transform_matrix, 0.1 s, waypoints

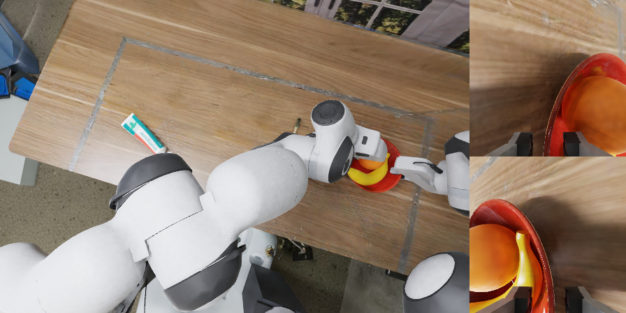R 538 -433 49, -1 55 -84, 0 -84 -55, 26. L 544 -283 46, 0 -53 -85, 1 -85 53, 25. Camera 291 -10 865, 16 5 -99, 34 -94 0
right matrix: 1.000 0.001 -0.008 0.538 0.005 -0.838 0.546 -0.433 -0.007 -0.546 -0.838 0.049; gripper: 0.026
left matrix: 1.000 0.012 0.002 0.544 0.011 -0.848 -0.530 -0.283 -0.004 0.530 -0.848 0.046; gripper: 0.025

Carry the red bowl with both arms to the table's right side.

right matrix: 1.000 0.002 -0.004 0.539 0.003 -0.845 0.534 -0.435 -0.002 -0.534 -0.845 0.051; gripper: 0.025
left matrix: 1.000 0.005 0.001 0.542 0.005 -0.849 -0.529 -0.280 -0.002 0.529 -0.849 0.049
